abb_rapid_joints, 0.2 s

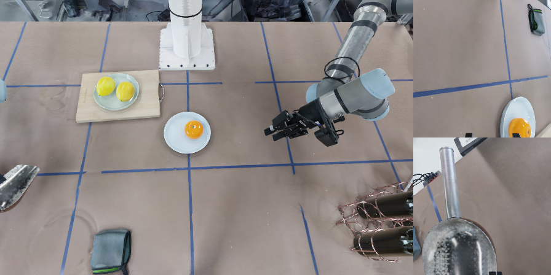R joints 67 -78 84 -45 121 81, 658 -542 171, 41 16 -90, -46 -82 -35, 3. L joints -54 -114 -75 -170 -138 -83, 551 267 169, 8 -67 -73, -9 -74 67, 46. Camera 853 4 825, -42 7 -91, 6 100 5
T_ROB_R: MoveAbsJ [66.7,-78.2,84.2,-44.9,120.5,81.1], vmax, fine, tool0;
T_ROB_R: g_MoveTo 3.0;
T_ROB_L: MoveAbsJ [-53.8,-113.8,-74.6,-169.7,-137.6,-82.5], vmax, fine, tool0;
T_ROB_L: g_MoveTo 45.6;

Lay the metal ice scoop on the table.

T_ROB_R: MoveAbsJ [59.0,-70.0,82.0,-48.2,116.0,82.6], vmax, fine, tool0;
T_ROB_R: g_MoveTo 0.1;
T_ROB_L: g_MoveTo 45.8;
